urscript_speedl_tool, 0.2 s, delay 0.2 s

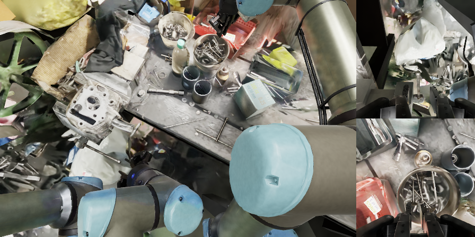R 175 597 499, 0 100 -1, -83 0 -56, 16. L -136 625 26, -51 82 27, -46 0 -89, 35. Camera 815, 3 96 28, 100 -3 0

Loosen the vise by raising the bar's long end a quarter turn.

speedl(in_tool([0.000, 0.000, 0.000, 0.00, 0.00, 0.00]), a=5) # right
rq_move(209) # right
speedl(in_tool([-0.002, 0.001, 0.041, 0.00, 0.00, 0.00]), a=5) # left
rq_move(153) # left
